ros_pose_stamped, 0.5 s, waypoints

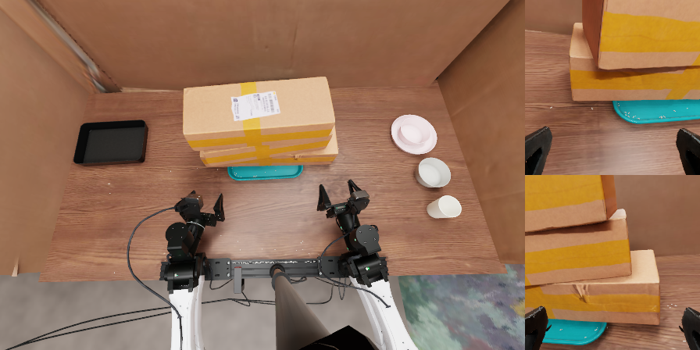R 242 -197 188, 98 19 -3, 18 -97 -15, 94. L 228 218 148, 94 -20 -29, -17 -97 15, 94. Camera 30 35 900, 33 0 -94, -2 -100 -1
right_pose: {position: {x: 0.2417, y: -0.1969, z: 0.1877}, orientation: {x: -0.719, y: -0.014, z: -0.686, w: 0.115}}
right_gripper: {position: 0.0935}
left_pose: {position: {x: 0.2278, y: 0.2176, z: 0.1479}, orientation: {x: 0.802, y: -0.021, z: 0.586, w: 0.112}}
left_gripper: {position: 0.0940}

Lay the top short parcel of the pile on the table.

right_pose: {position: {x: 0.2469, y: -0.1978, z: 0.2255}, orientation: {x: -0.753, y: -0.009, z: -0.620, w: 0.221}}
left_pose: {position: {x: 0.2334, y: 0.2345, z: 0.1964}, orientation: {x: 0.811, y: 0.009, z: 0.545, w: 0.213}}
